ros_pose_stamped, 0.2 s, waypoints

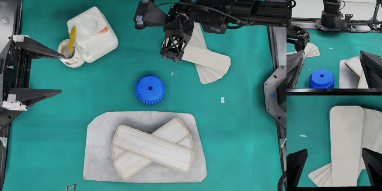R 150 -92 90, 0 -1 -100, 95 -30 0, 70. L -4 183 304, -1 -100 -6, -100 0 5, 70. Camera -153 3 811, 20 0 -98, 1 -100 0
right_pose: {position: {x: 0.1504, y: -0.0923, z: 0.0898}, orientation: {x: 0.806, y: 0.592, z: -0.004, w: 0.002}}
right_gripper: {position: 0.0698}
left_pose: {position: {x: -0.0041, y: 0.1833, z: 0.3043}, orientation: {x: 0.525, y: -0.503, z: 0.472, w: 0.499}}
left_gripper: {position: 0.0697}

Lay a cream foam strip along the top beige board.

right_pose: {position: {x: 0.1580, y: -0.1011, z: 0.0878}, orientation: {x: 0.807, y: 0.591, z: -0.006, w: 0.006}}
right_gripper: {position: 0.0701}
left_pose: {position: {x: -0.0041, y: 0.1833, z: 0.3043}, orientation: {x: 0.524, y: -0.503, z: 0.472, w: 0.499}}
